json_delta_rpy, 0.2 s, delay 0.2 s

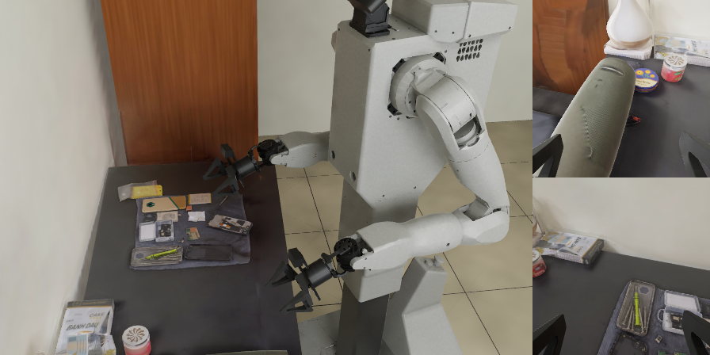R 455 -243 274, 95 2 -33, 2 -100 1, 89. L 439 246 245, 92 -1 -38, -2 -100 -1, 89. Base. Camera 849 1181 1306, -31 -76 -56, -93 38 0

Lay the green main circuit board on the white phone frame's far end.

{"base": {"forward": 9.5, "left": 3.6, "turn_left": 0.4}}
